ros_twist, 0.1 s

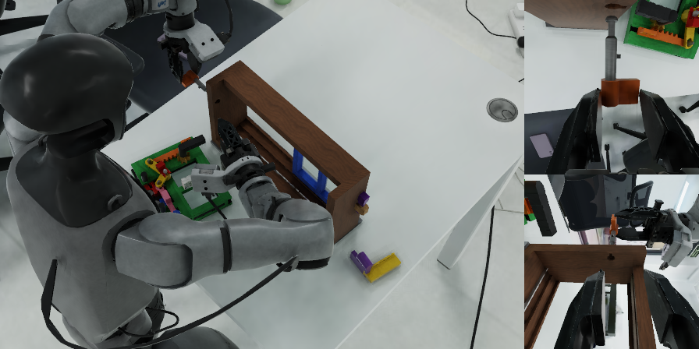R 279 46 148, 37 93 -7, 2 6 100, 32. L 329 192 141, -17 -21 -96, -99 6 16, 31. Camera -168 -475 1054, 40 38 -84, 69 -72 0

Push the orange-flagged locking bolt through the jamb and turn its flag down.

right_twist: {linear: {x: 0.000, y: 0.000, z: 0.000}, angular: {x: 0.00, y: 0.00, z: 0.00}}
right_gripper: {position: 0.033}
left_twist: {linear: {x: -0.005, y: -0.010, z: 0.001}, angular: {x: 0.00, y: 0.00, z: 0.00}}
left_gripper: {position: 0.000}
